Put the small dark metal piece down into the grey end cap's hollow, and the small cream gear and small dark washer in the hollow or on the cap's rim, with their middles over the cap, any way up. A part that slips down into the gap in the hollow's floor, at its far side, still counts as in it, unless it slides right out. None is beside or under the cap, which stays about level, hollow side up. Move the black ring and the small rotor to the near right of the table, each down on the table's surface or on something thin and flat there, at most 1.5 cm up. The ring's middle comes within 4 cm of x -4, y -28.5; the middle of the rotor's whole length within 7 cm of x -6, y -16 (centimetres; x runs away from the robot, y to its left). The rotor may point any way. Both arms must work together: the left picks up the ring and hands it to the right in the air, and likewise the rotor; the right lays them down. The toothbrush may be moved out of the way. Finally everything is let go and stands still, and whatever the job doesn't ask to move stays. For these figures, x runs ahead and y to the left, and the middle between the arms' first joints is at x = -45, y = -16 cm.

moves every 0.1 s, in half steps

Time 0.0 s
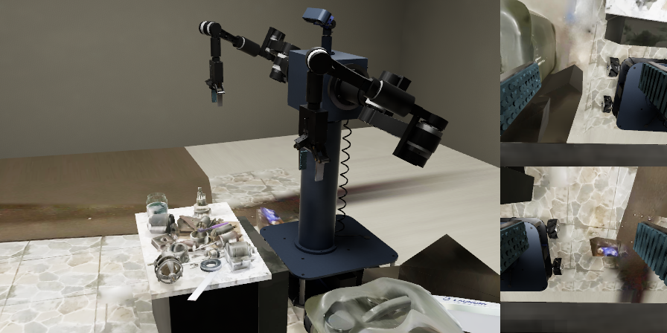C520 R466633835500600499467501595086 L550633602500600502459498591085

R496500499
R489500490 L504502501
R477500481501496503500 L504502501
R466502470503494503500
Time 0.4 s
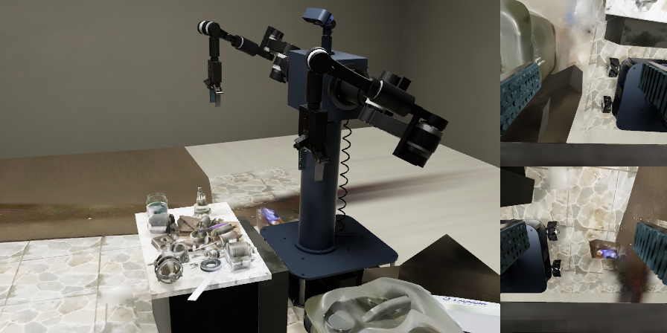C520 R463633832499600500466500594086 L550633602500600502459498591085

R456502458503494503500
R450504445502494505500
R446508433502492505500
R444510422502490505500
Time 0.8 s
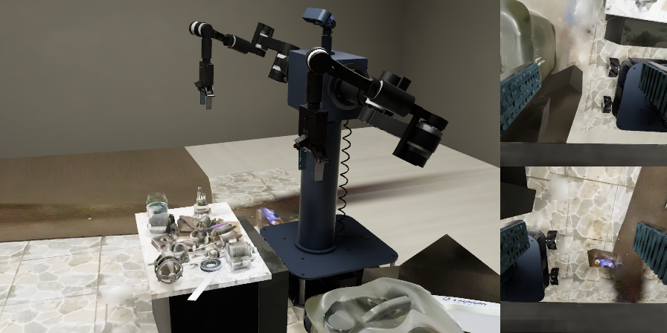C520 R452634821495600502462497592086 L550633602500600502459498591085

R443514407502490505500
R446520391502488505500
R453526378502486505500
R462530367500486506500
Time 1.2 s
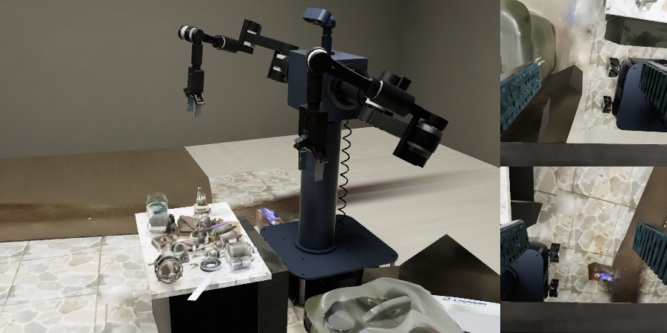C520 R441638798491600502455494589086 L550633602500600502459498591085

R473534354498484506500
R486540346499484504500
R501546341497484503500
R513548337495484502500
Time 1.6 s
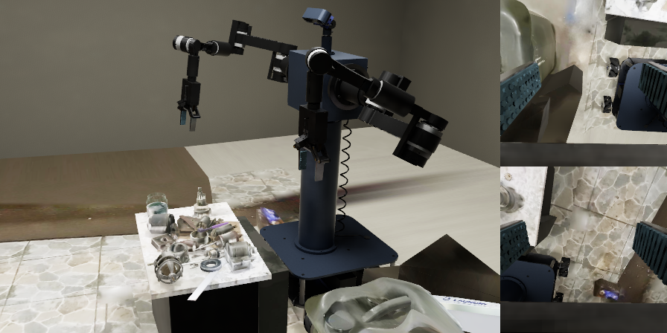C520 R438646767487599499447494584086 L550633602500600502459498591085

R528550338495484502500
R542550341495484502500
R555550345494484500500
R564548355494486500500
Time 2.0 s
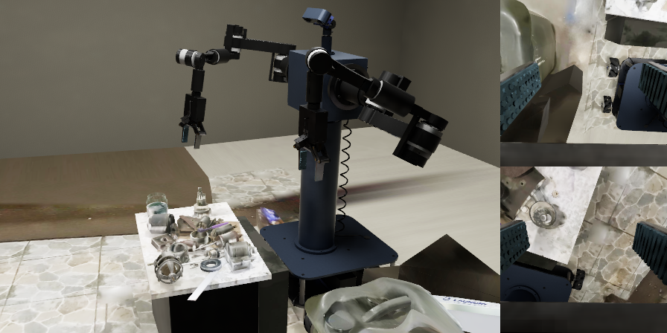C520 R444654739486599494439496579086 L550633602500600502459498591085

R570546368494488500500
R574540380494486500500
R570534396494488498500
R565528411494492498500
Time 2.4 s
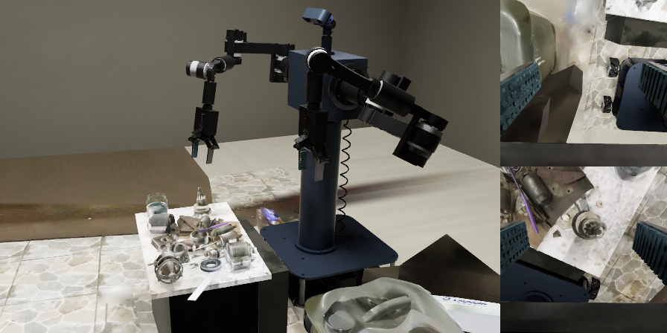C520 R459662712487598488432500574086 L550633602500600502459498591085

R556524429494492498500
R544518450496494499500
R527510472
R514504486
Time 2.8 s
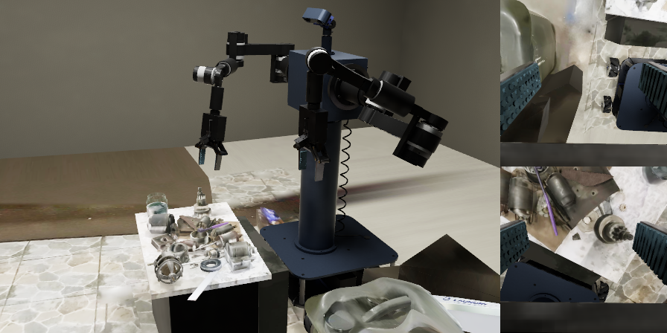C520 R466665704488598485430502572086 L550633602500600502459498591085

R507504494
R505502498
R505502498
R506502496
R504502495
R503502497
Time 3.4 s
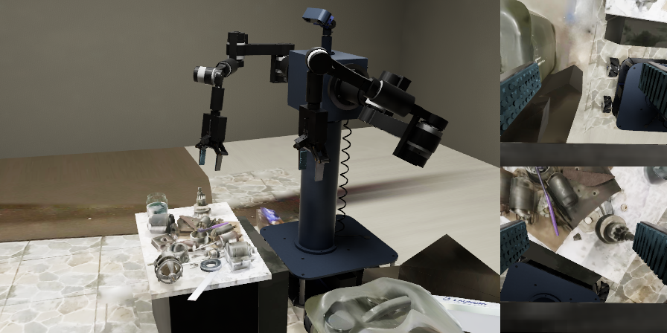C520 R466665703488598485430502572086 L550633602500600502459498591085

hold
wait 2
R504526495500496500500
R520590482501490503500
R546654468502486505500
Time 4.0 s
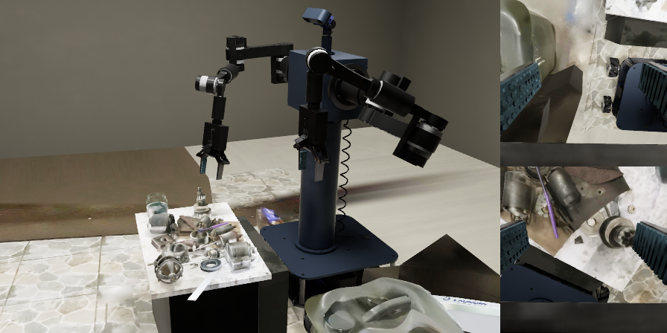C520 R468678701487598485428501569086 L550633602500600502459498591085

R578680461501480503500
R592660465499478502500
R572604478498486499500
R533542491
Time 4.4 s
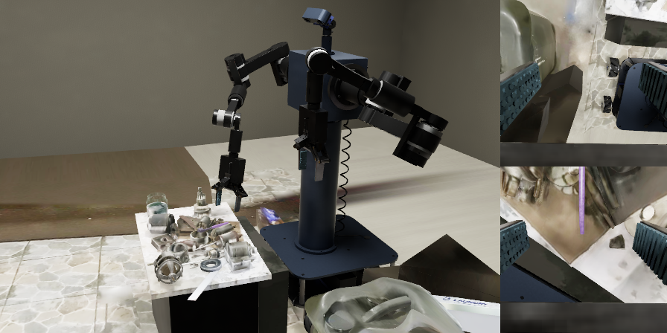C520 R483705694488598483420500560086 L550633602500600502459498591085

R508510496
hold
hold
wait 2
R498510499500500500460 L495506507
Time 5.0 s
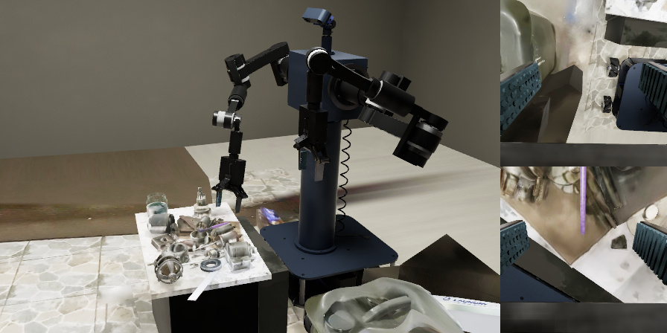C520 R483706694488598483420500560082 L550634602500600502459498591085

R496522499502500501460 L488512515
R499526497502500501460 L486514520
R500526496500500500462 L486516520
R500526496498500499482 L487516519499500502500
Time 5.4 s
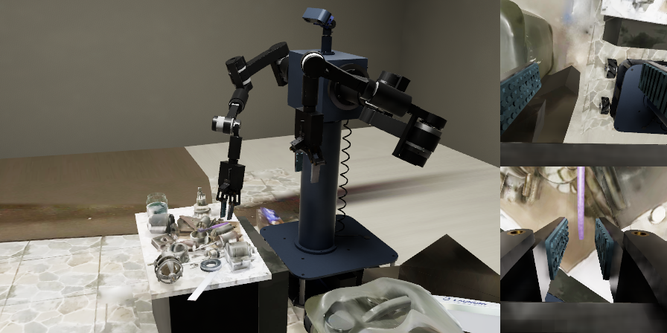C520 R482711694487598483420500560021 L547637606500600502458498591085

R500524496 L487514519
R499514497 L493508512
R499514497 L494508511
R499518497 L491510512
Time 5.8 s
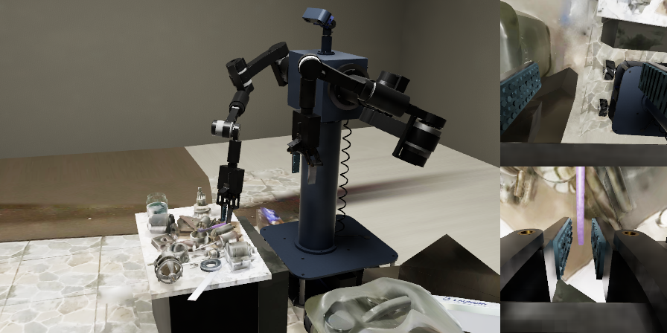C520 R482715693488598483420500560018 L546639609499600502458498591085

R499516497 L491510512
R501508498500500500482 L495504507
R502502501500500500482
R500500500500500500490
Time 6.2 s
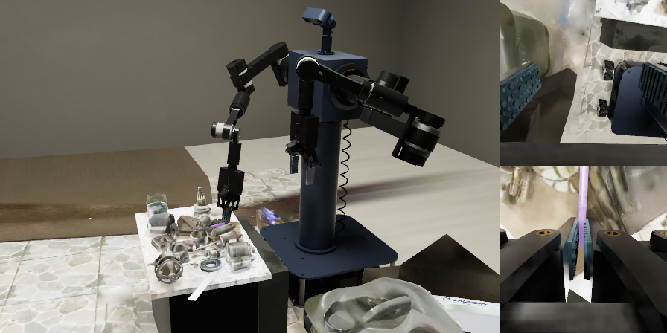C520 R482716693487598483420500559005 L545640610499600502459498591085

hold
hold
hold
R500494500 L496504505
R500486500 L493508508497500501500
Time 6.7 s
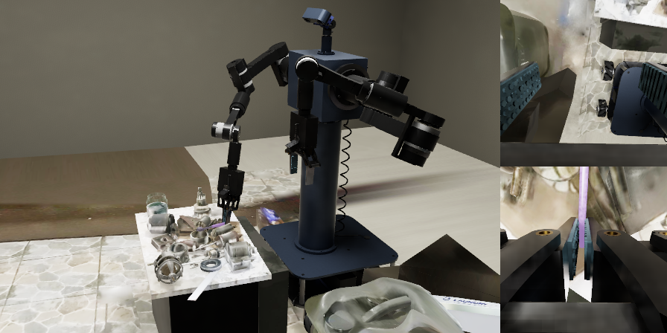C520 R482715693488598483419500559005 L544640611499600502458498591085

R500484500 L492508510
R500488500 L495508509
R500482500 L498496506
R500474500 L499482502
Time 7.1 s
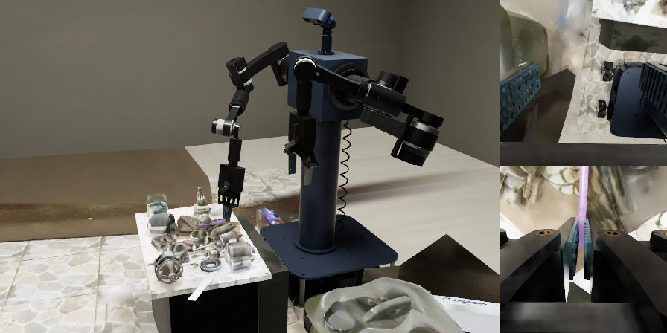C520 R482713693488598483419500559005 L543641612499600501459499591085

R498472499 L500478500
R498472499 L500478500
R500484500 L500488500
R500496500
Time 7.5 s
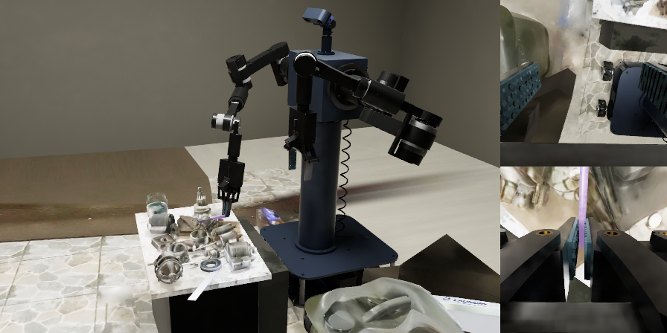C520 R482707692487598483419500559005 L543637612499600501459499591085

hold
hold
R485488518503506499496
R449458562508524495496
R415416609513544488496
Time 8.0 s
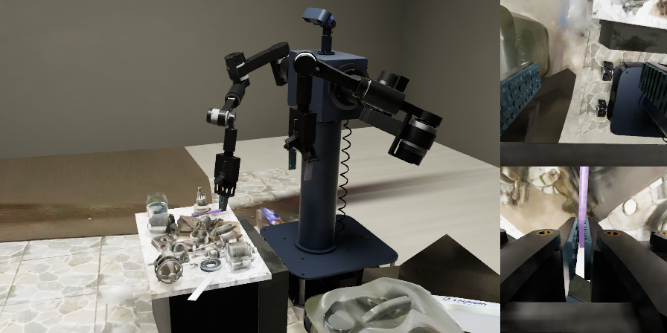C520 R476701702490599488428500569005 L543637612499600501459499591085

R406380640514554486496
R425362645512554485496
R451372627509546486496
R474412582505528491496
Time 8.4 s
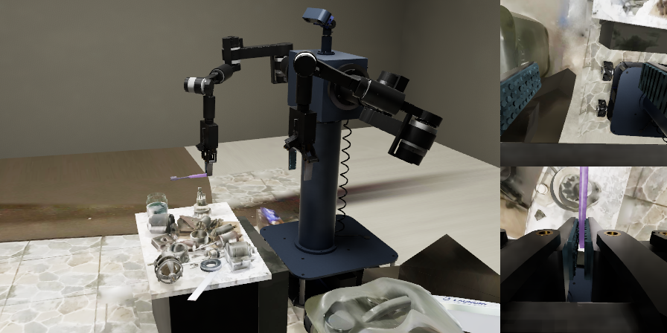C520 R463676729497600499456500590005 L543637612499600501459499591085

R490464533501510498496
R498492506
hold
hold
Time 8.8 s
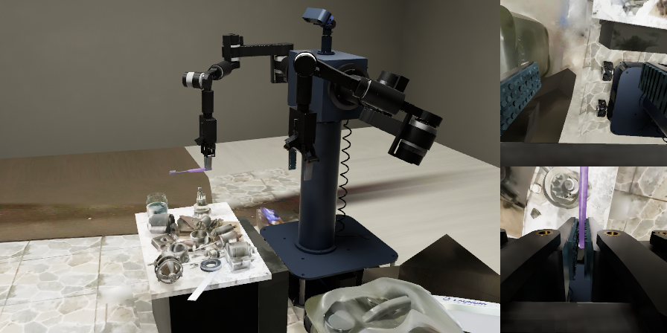C520 R463673731498600499459500591005 L543637612499600501459499591085

hold
R494522500497502497496
R477576500488504491496
R459638513483506487496
R455672535481510489496
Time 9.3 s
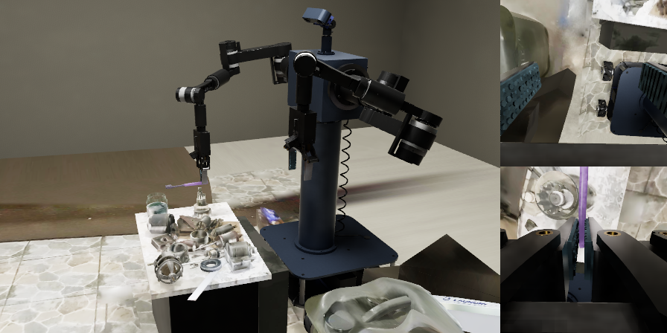C520 R457693732504599489462511592005 L543637612499600501459499591085

R462664550484510492496
R477614545493508495496
R492548521
R500510504
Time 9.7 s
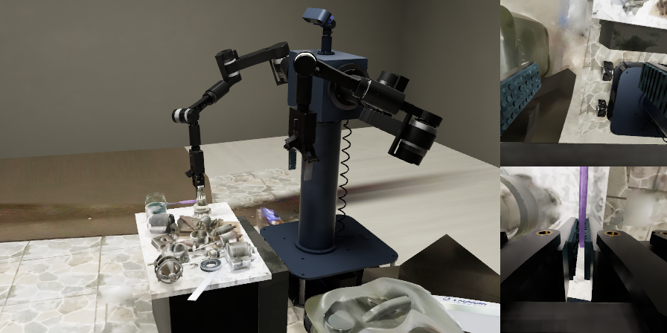C520 R452712739506599484467517593005 L543637612499600501459499591085

hold
hold
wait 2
R499508497 L493506506
R500516496 L488514515
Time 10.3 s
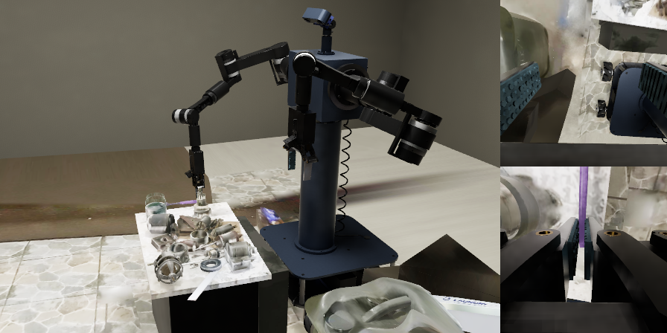C520 R452713738506599484467517593005 L542638613499600501458499591085

R501520496 L487516519
R503518497 L487516519
R503510499 L494510511
R501510498 L495508509
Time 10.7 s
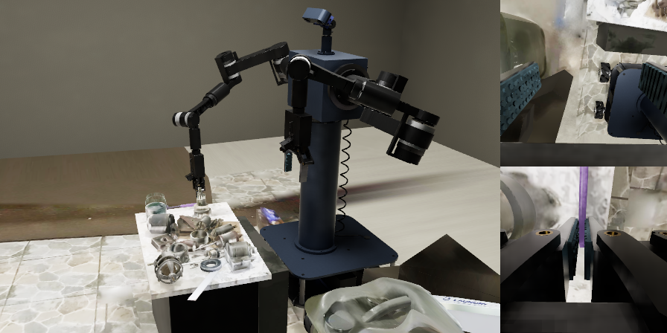C520 R453716738506599484467517593005 L540640616498600501459499591085

R499512497 L491510512499500502500
R501512498 L491510512
R500506500500500500515 L495506507
R500502500500500500515
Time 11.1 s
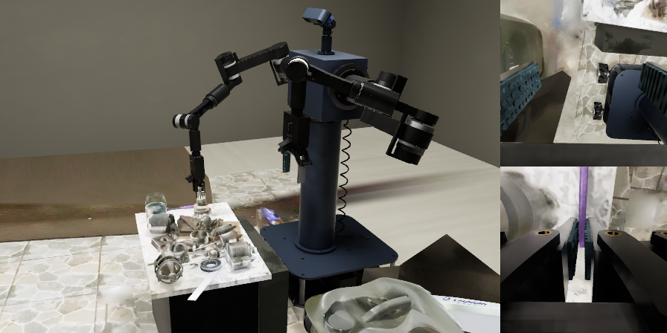C520 R453718737506599484467517593010 L539642618498600501459498591085

R500500500500500500513
hold
hold
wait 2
R500494500 L499504504
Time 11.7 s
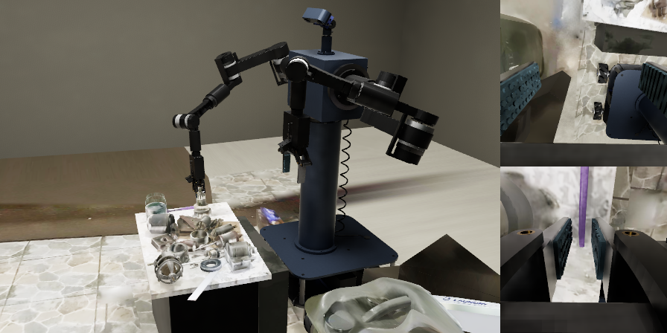C520 R453718737506599484467517593018 L539642618498600501459498591085

R499488502 L495508509
R499486502 L492508510
R499488504 L493506508
R499482504 L497494503
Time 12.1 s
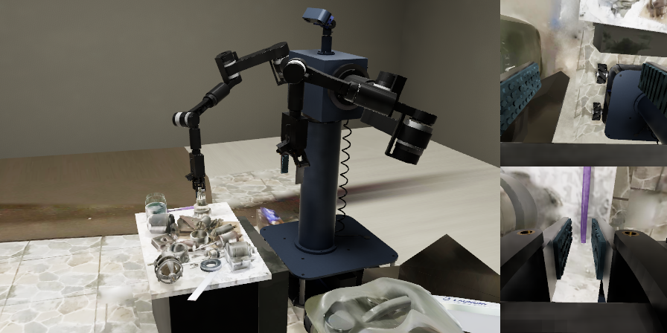C520 R453715738506599484466517592018 L538643620498600501459498591085

R498474506 L500484500
R498472506 L500480500
R498472506 L500478500
R499484502 L500486500
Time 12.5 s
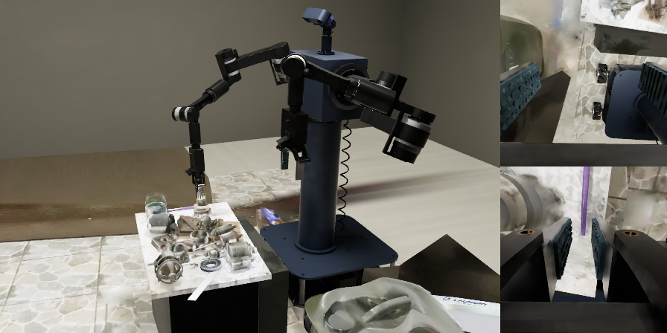C520 R452710739506599484466517592018 L538639620498600500459499591085

R498496499
hold
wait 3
L496502500
L487504500497498501500
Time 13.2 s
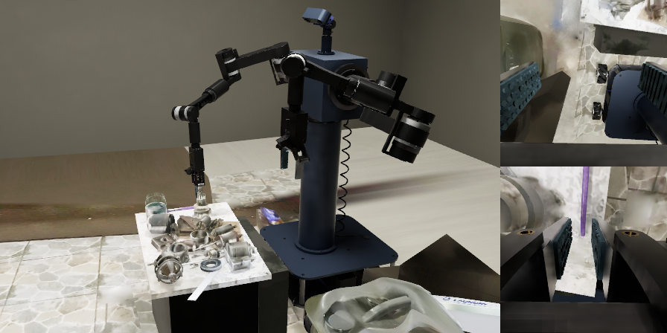C520 R452709739506599484466517592018 L537639620498600500458499591085

L474508497496496500500
L459514496496494499500
L446520497496494499500
L435526502496494499500
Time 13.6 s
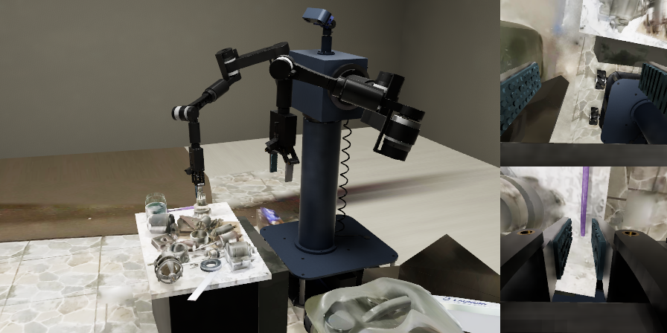C520 R452709739506599484466517592018 L528642619498600498454501589085

L425534507494492498500
L415542516494492500500
L409552526494492500500
L407560538494492500500
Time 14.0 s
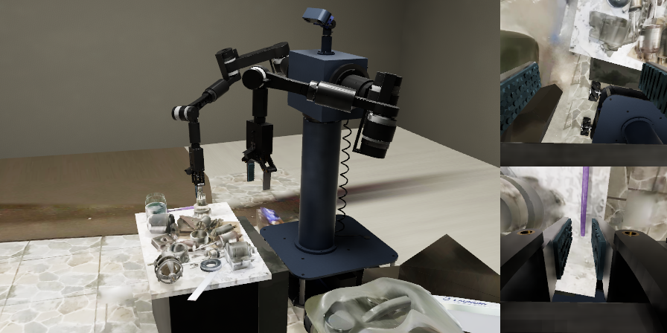C520 R452709739506599484466517592018 L509652623499600493447505585085

L405568550494494500500
L407576566493494502500
L411584580495494502500
L419590594497494503500
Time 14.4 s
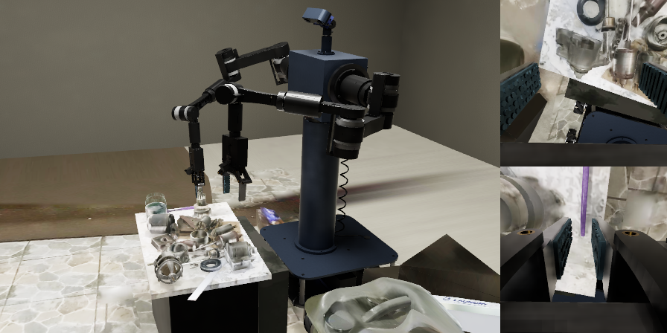C520 R452709739506599484466517592018 L490668637498599489442508581085

L429594606497494503500
L439594618499498502500
L451592627501498503500
L464588634500496504500
